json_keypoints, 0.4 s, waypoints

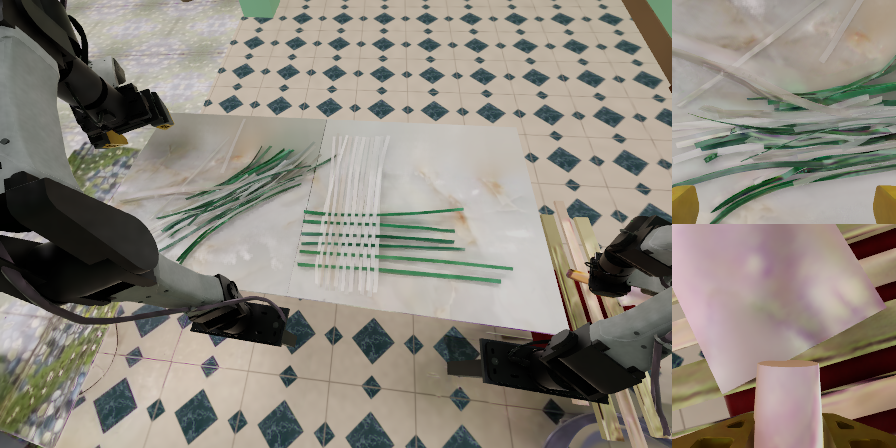R 237 -559 -105, 1 -45 -89, -97 21 -11, 23. L 276 489 285, 36 25 -90, 57 -82 0, 70. Camera -55 36 619, 46 14 -88, 16 -98 -7
{"right": {"points": [236.0, -505.6, 2.8, 257.4, -563.8, -102.2, 216.0, -554.8, -107.0]}, "left": {"points": [232.3, 459.5, 392.6, 301.5, 452.1, 284.9, 250.3, 526.5, 284.8]}}

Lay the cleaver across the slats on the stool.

{"right": {"points": [217.3, -496.5, -74.1, 212.5, -554.3, -179.6, 193.1, -549.3, -179.5]}, "left": {"points": [232.4, 459.2, 392.7, 301.6, 451.9, 285.1, 250.6, 526.2, 284.9]}}
